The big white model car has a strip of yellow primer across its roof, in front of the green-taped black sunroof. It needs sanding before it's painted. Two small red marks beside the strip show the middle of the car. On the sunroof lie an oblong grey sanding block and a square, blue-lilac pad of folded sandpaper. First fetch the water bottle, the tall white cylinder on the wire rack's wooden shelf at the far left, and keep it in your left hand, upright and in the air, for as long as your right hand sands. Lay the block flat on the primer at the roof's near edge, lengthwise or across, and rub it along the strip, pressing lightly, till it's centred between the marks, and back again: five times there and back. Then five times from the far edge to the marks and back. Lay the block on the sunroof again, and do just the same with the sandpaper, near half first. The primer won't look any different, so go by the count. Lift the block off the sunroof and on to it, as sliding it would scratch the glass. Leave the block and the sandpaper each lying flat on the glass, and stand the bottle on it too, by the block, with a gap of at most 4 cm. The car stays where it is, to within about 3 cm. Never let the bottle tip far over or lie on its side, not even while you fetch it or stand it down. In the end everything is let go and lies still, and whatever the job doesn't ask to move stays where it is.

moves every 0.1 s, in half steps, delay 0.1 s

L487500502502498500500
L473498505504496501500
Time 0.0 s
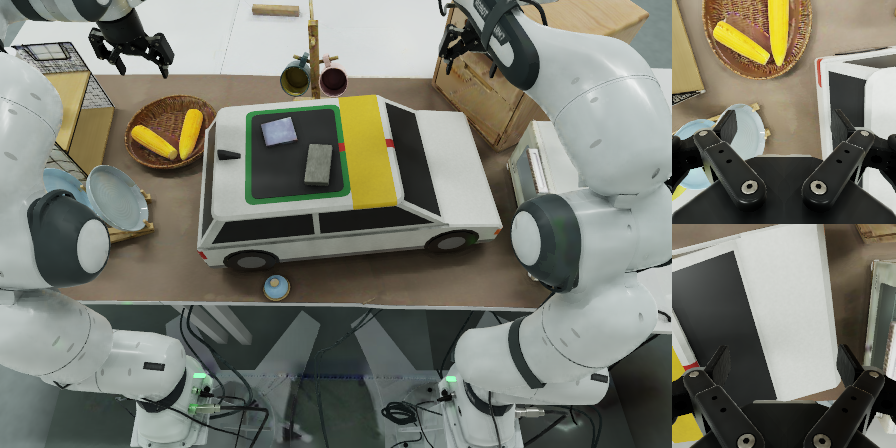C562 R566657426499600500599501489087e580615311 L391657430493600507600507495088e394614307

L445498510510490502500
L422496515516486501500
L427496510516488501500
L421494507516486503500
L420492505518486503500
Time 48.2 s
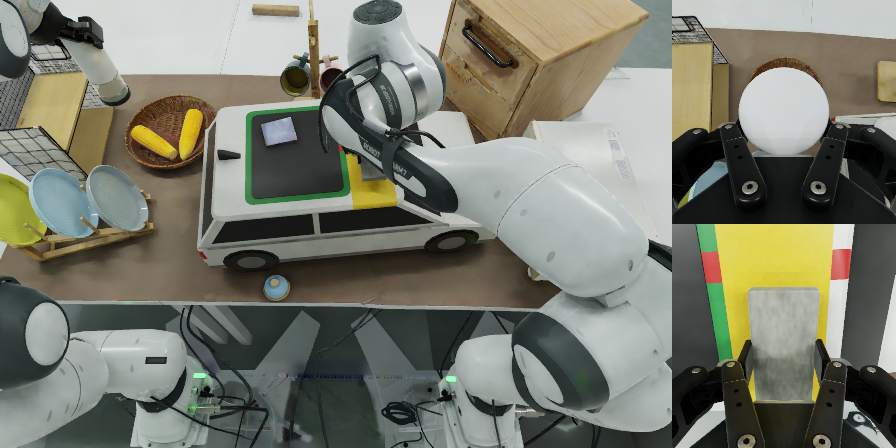C562 R514678391504600504600496508052e571611284 L371633427498582557600500504062e392612275

R479486606
R479484608
R479482608
R479482610
R479484610
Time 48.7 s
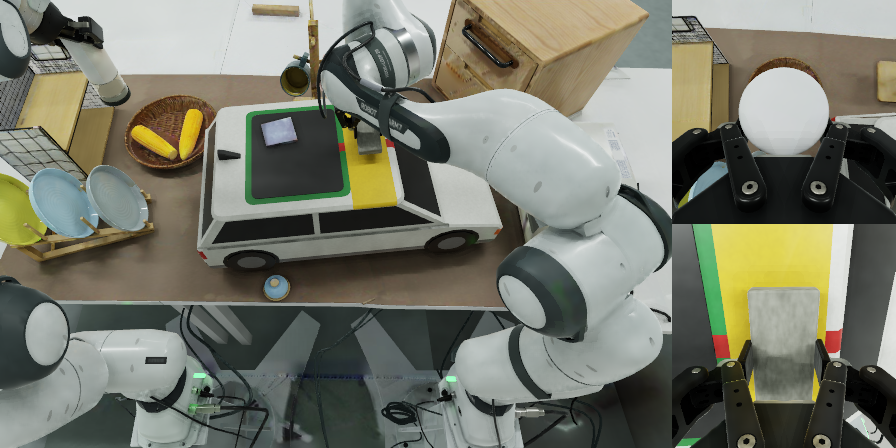C562 R512678411505600503600495508052e570615305 L371633427498582557600500504062e392612275

R477486608
R477486597
R477492585
R480494571
R483494556
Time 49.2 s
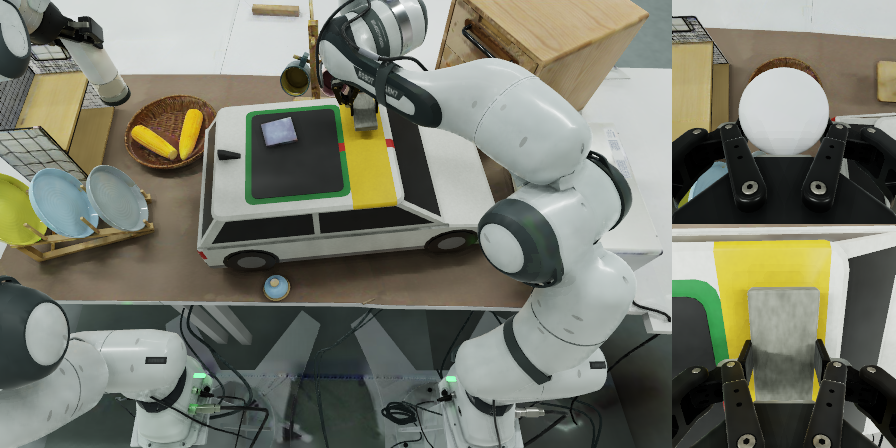C562 R510680426505600502600495508052e569621321 L371633427498582557600500504062e392612275

R486500538
R491502525
R493504515
R496496511
R496496509
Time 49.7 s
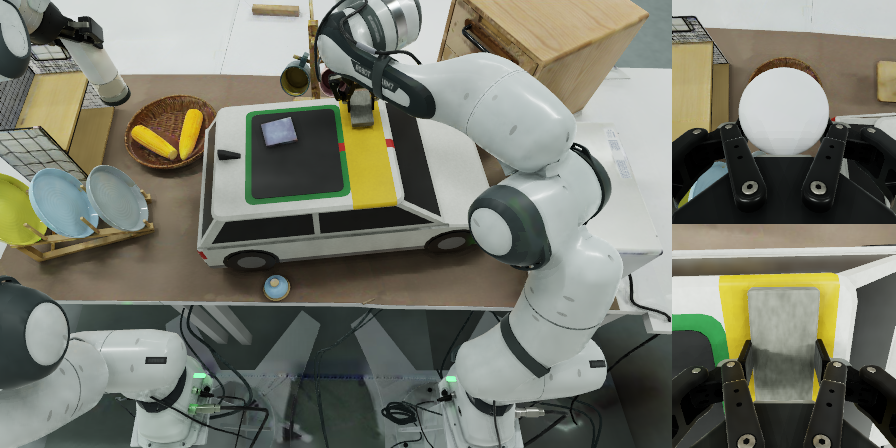C562 R509683429505600501600495508052e568623325 L371633427498582557600500504062e392612275

R496498509
R496502509
R496504509
R496508509
R496508509
R496508509
R496508509
R496508509
R496508509
R496508509
R496508509
R496508509
R499506485501498506490
R501504462498498508490
R502502435498498508490
R505500409497496507490
R509496392497496506490
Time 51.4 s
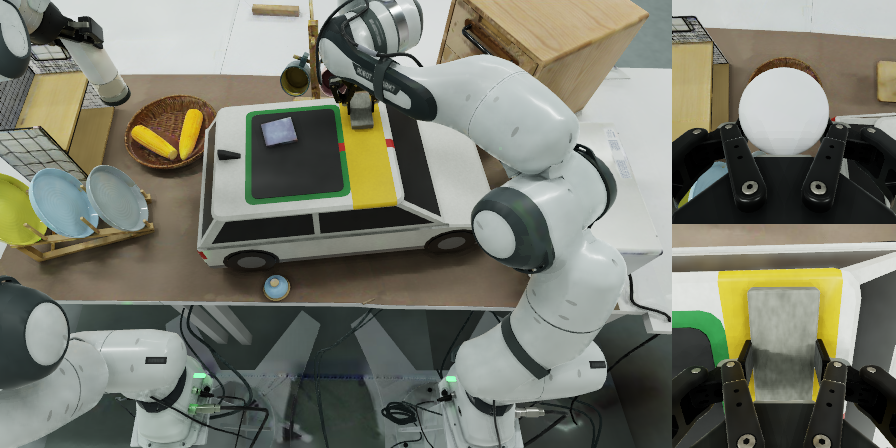C562 R509683424503600501600497508052e569621320 L371633427498582557600500504062e392612275

R512496384
R516500387
R519502392
R519502400
R520506406
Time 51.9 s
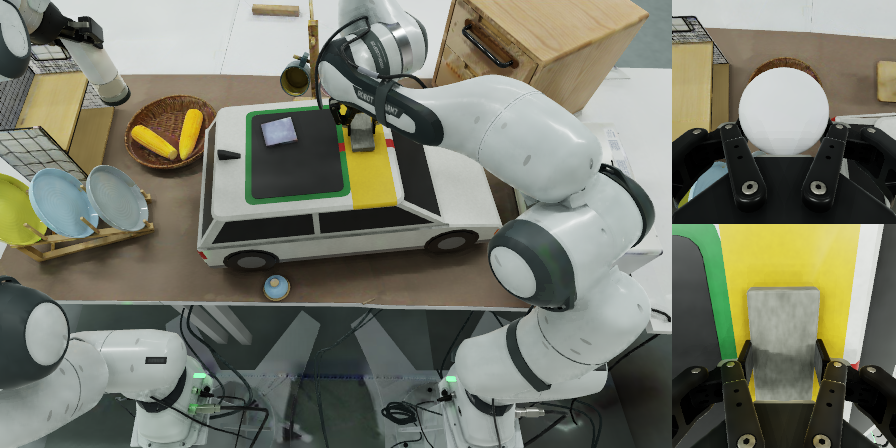C562 R510683406503600499600498508052e570615306 L371633427498582557600500504062e392612275

R517502446
R516496483
R509500518501496504490
R502502541501496506490
R499502559501496506490
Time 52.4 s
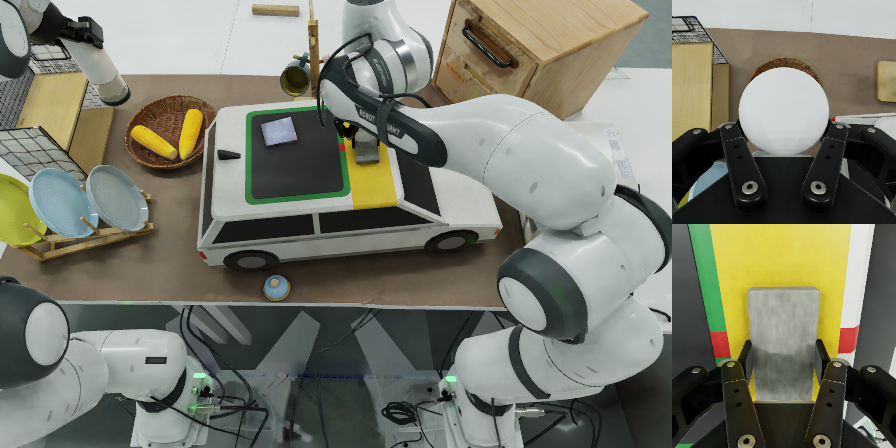C562 R512683403503600500600497507052e570613301 L371633427498582557600500504062e392612275

R496502575501496506490
R494502582501496504490
R491502586501496504490
R489498586
R488496602e499536600
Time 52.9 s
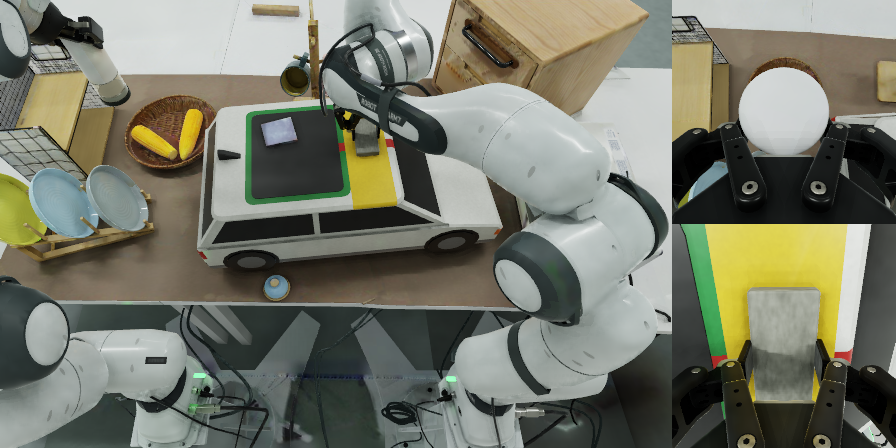C562 R512683411503600501600497508052e570615308 L371633427498582557600500504062e392612275

R484498613501498506490
R483502599497498507490
R484500570
R487500559
R487496555
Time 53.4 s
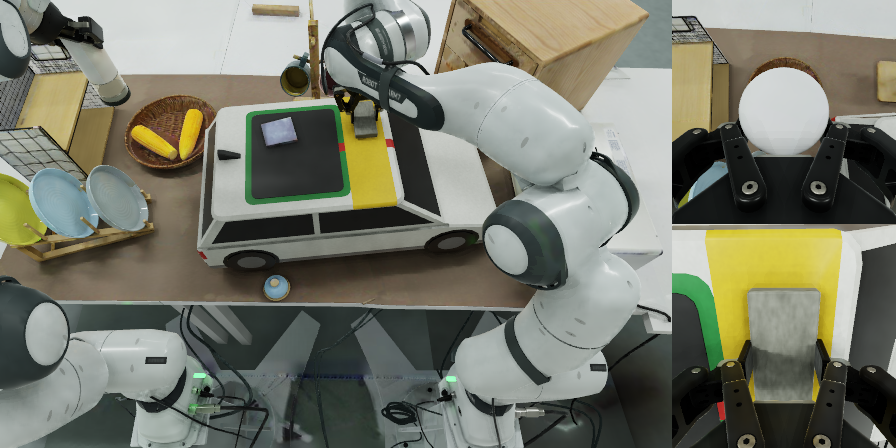C562 R511684423502600501600498509052e570620319 L371633427498582557600500504062e392612275

R488496551
R491494545
R492496541
R494496540
R495494538
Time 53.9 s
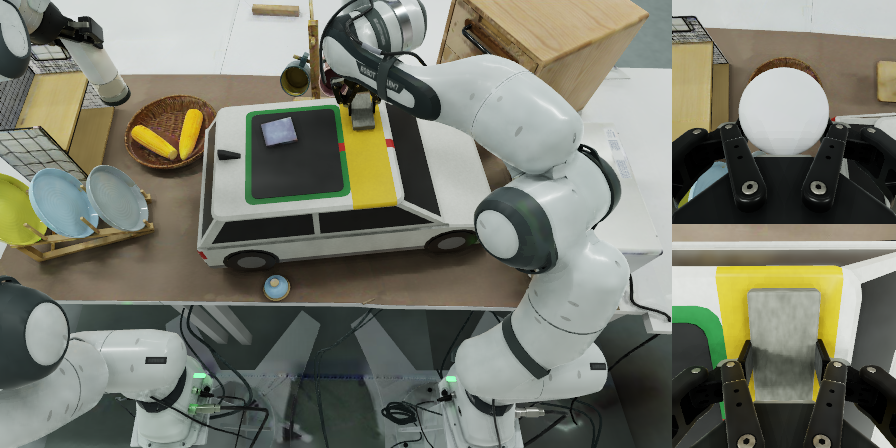C562 R510684428501600500600499509052e569623325 L371633427498582557600500504062e392612275

R495494536
R496494532
R497494526
R500498520
R500496518
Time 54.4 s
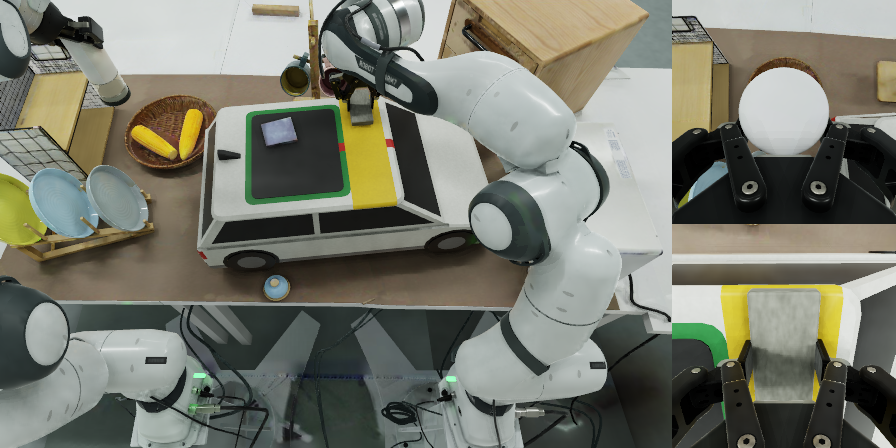C562 R509684431501600500600499509052e568625328 L371633427498582557600500504062e392612275

R501496516
R500500500
hold
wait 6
R500498500500500500514
R500498500500500500510
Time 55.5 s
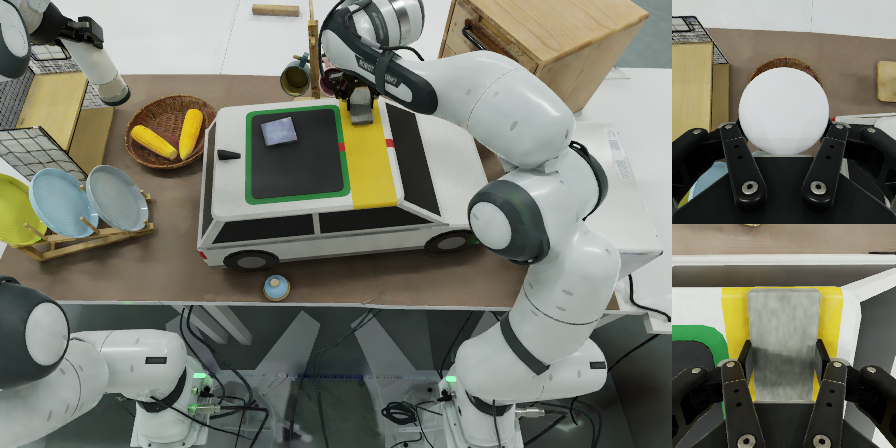C562 R509684431501600500600499509052e568625328 L371633427498582557600500504062e392612275

R500498500500500500510
R500496500500500500508
R500488500
R500482500502500502500
R500482500
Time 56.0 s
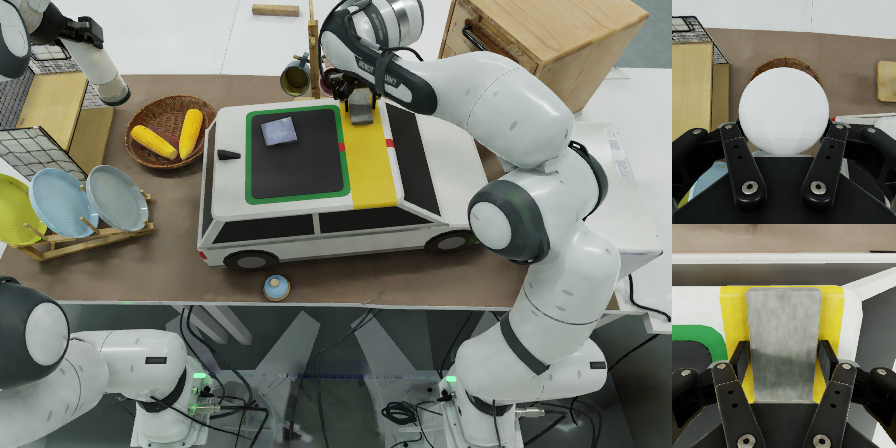C562 R509684431501600500600499509062e568625328 L371633427498582557600500504062e392612275

R500482500
R500482500
R500482500
R500484500
R500490498
R500496498
hold
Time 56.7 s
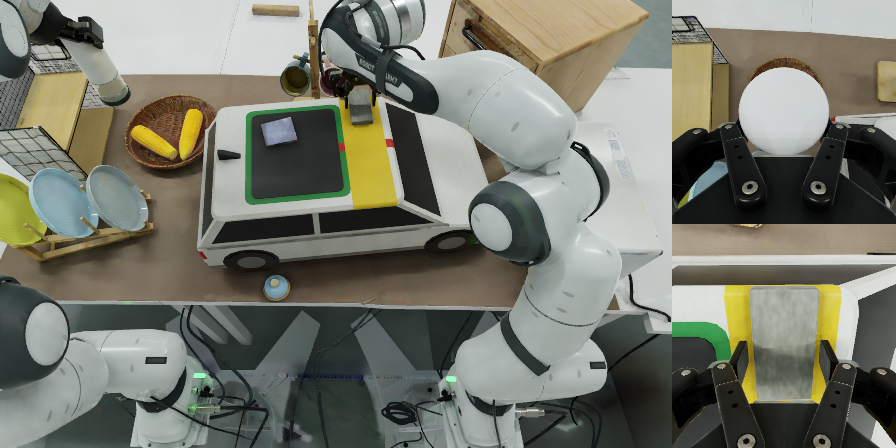C562 R509682431501600501600499509062e568625328 L371633427498582557600500504062e392612275

hold
hold
hold
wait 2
R500502498498500500460
R500506498498500500460
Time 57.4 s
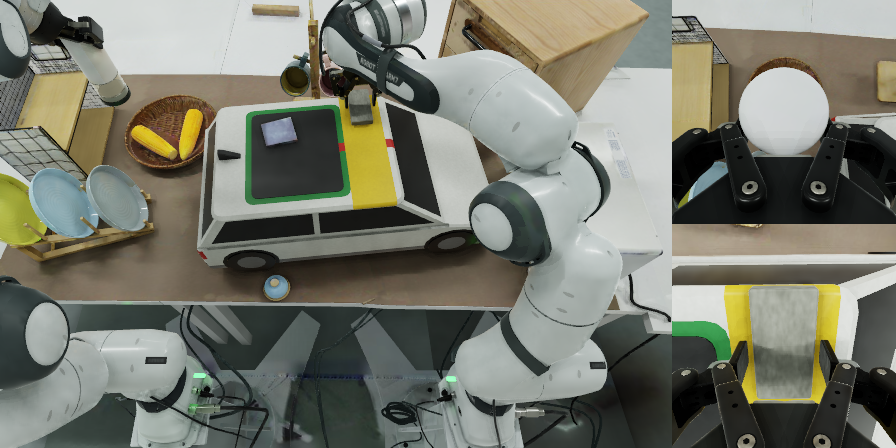C562 R509682431500600501600500509062e569625328 L371633427498582557600500504062e392612275

R500506498498500500460
R500506498498498500460
R500506498498498500460
R500506498498500500460
R500506498
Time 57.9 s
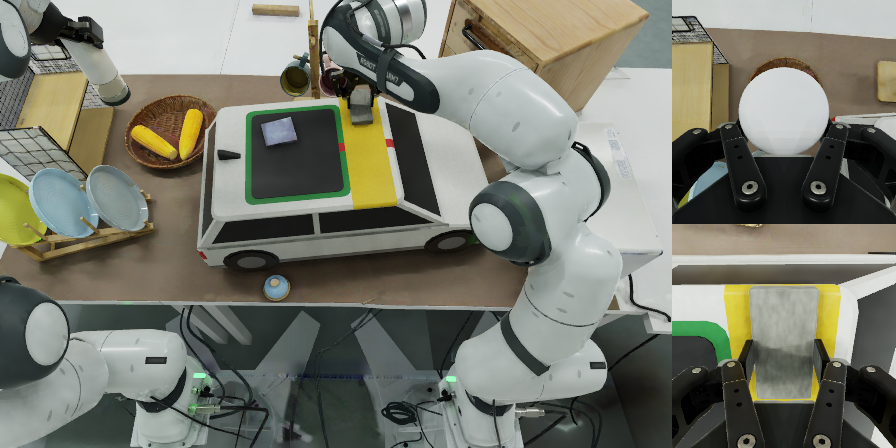C562 R509682431500600500600500509051e569624326 L371633427498582557600500504062e392612275

R500506498
R500506498
R500506498
R500528478
R503530456
R504530429
R507526402
R509524380
R513520370
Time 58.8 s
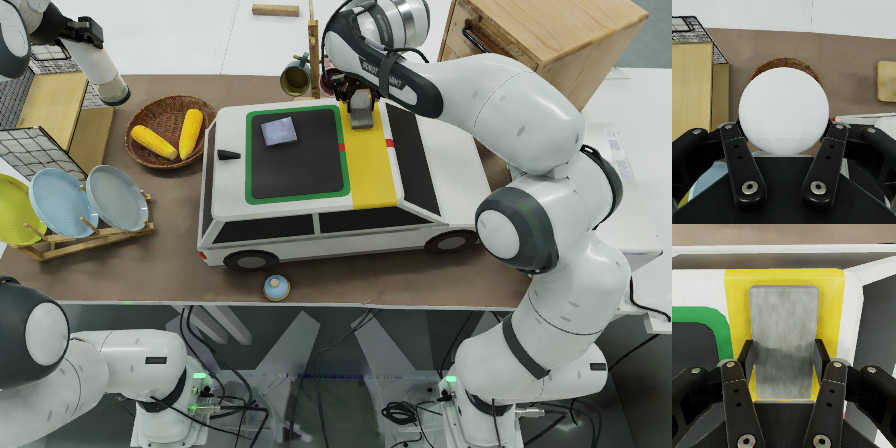C562 R509682422498600499600502509052e570620318 L371633427498582557600500504062e392612275

R517516371501500494490
R520514376503500494490
R522514388505500495490
R521514400505500495490
R521510445507500495490
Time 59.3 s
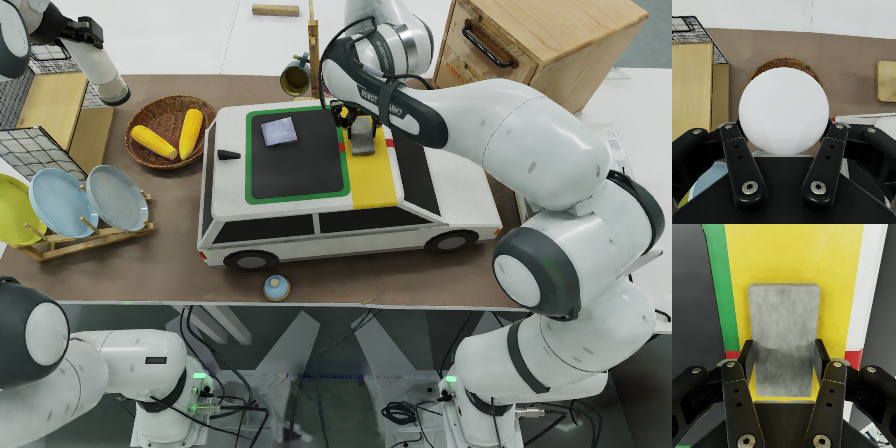C562 R510682404499600497600501509052e570614305 L371633427498582557600500504062e392612275

R519506485507498497490
R512504525506498499490
R505504550
R501504567
R498504583
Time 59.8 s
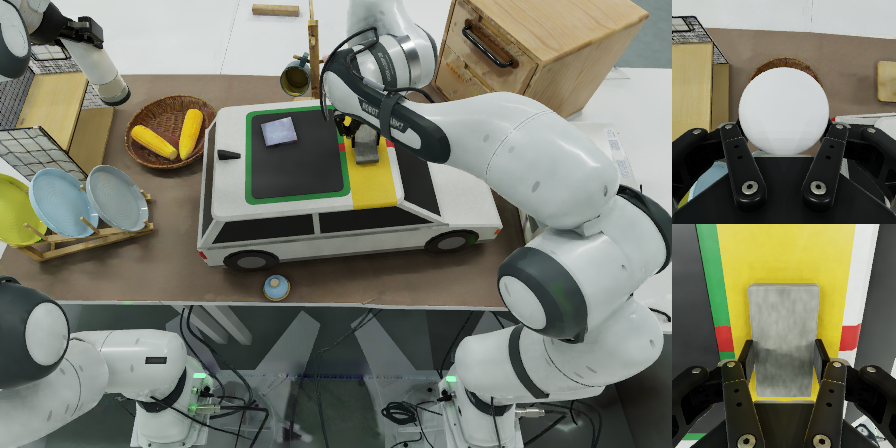C562 R511682404500600498600501509052e571613302 L371633427498582557600500504062e392612275

R497506591506498499490
R494506595505498497490
R492502594
R490500594
R486498593
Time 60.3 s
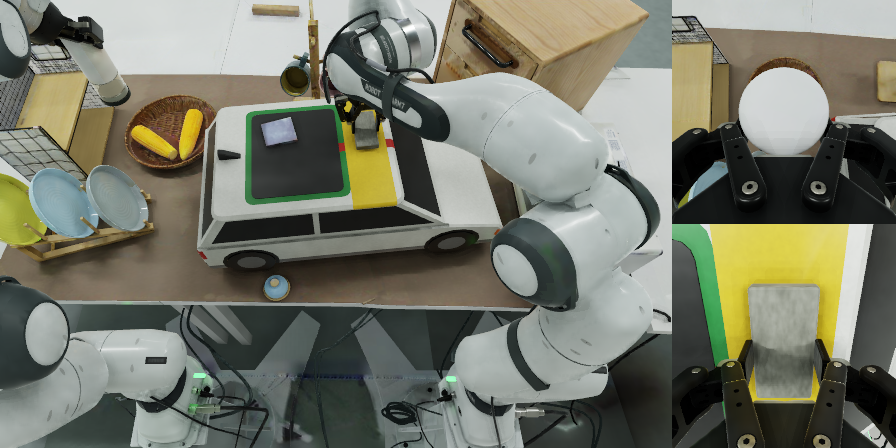C562 R511682416500600498599500510052e571617313 L371633427498582557600500504062e392612275

R484498591
R484498591504504499490
R484494591504504499490
R486492585505504497490
R486492581505504497490
